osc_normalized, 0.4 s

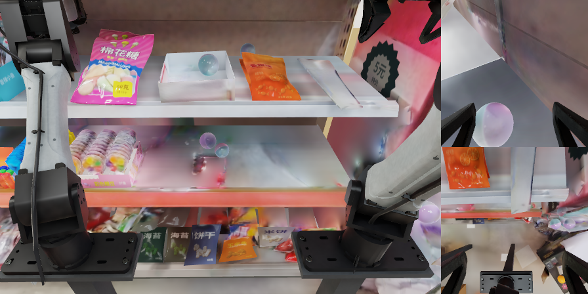R 190 -284 494, 48 1 -88, -1 -100 -2, 98. L 621 525 398, 50 80 -34, 85 -53 0, 80. Camera -249 2 598, 80 -2 -60, -1 -100 1

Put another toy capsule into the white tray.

[0.000, 0.000, 0.000, 0.000, 0.000, 0.000, -1.00, -0.026, -0.004, -0.009, -0.008, 0.010, 0.053, -0.63]
